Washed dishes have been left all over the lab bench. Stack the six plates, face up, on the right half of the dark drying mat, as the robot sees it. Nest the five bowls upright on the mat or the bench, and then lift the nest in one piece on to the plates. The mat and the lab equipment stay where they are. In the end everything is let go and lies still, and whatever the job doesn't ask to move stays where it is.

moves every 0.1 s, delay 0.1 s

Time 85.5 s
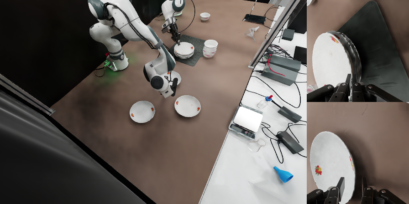C556 R509708423515580558475560424034e442571450 L544701539532577444459564565005e559575654

R510508501501503496500 L499506490499499499516
R509507501501502496466 L495497498499499499516
R507507501501501497466 L493489508500499500505
R504506500500501498466 L494479521
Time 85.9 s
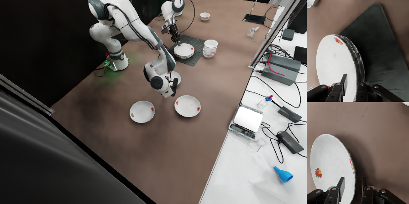C556 R510709423517579558475561425026e442571449 L543701536532576443459565564021e558576653

R503503499500501499482 L496469532
R501501498500500499493 L499468536502498500500
R501497498500500499493 L510468546505497502500
R500492498500500500493 L521470552507495503500
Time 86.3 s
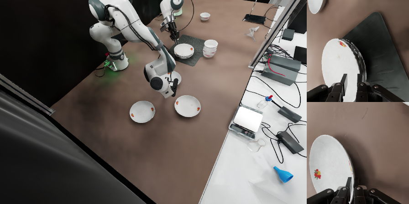C556 R511710424518579559475561425007e443572449 L541695538531575442459566563021e558572656

R500488498 L529474557509495505500
R500488498 L525481551509497504500
R501480499 L528487552509498505523
R501472500 L529492553509498505523
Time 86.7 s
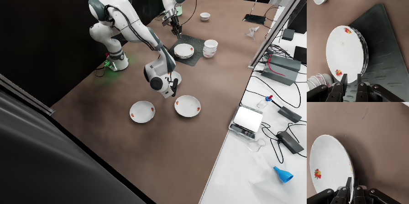C556 R511710424519579559475561425007e442572449 L547687546532578446454563563021e559564665

R501464502 L531495556510498506522
R500465503 L526495550509498505509
R500459510 L528494550509498506500
R501454517 L528494551508498506500
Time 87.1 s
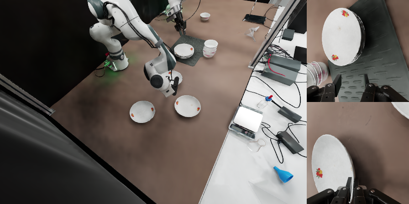C556 R513706423520580557476561424007e441570451 L555686556529582451449557565044e562559672

R501449522502500502494 L530495554509498507500
R500454521 L525495548507498505500
R502455528 L527495549508498505500
R504457534503500502494 L527495550508498506500
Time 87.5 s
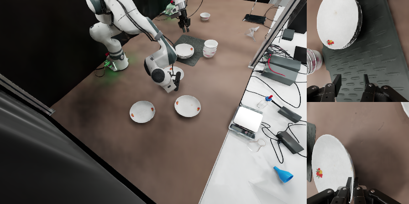C556 R516697425520579557477561424007e439566455 L564686565526587457445550567044e564556678

R507456540503500502494 L529495553508498507500
R506462536503500502494 L525495547506498506500
R508466539502500502494 L526495548506498506500
R509470542502500502494 L526495549507498506500
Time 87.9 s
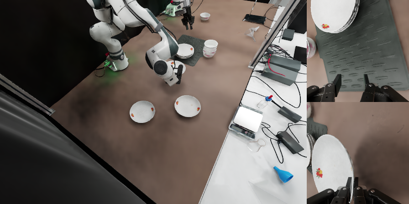C556 R519690433520579559478562425007e438562460 L573685574522591464440542568044e565553685

R511472547502500502494 L528495552508498506500
R508476540502500502494 L524495545506498505500
R510479540 L526495547505498505500
R511481540501500502494 L526496548505497505500
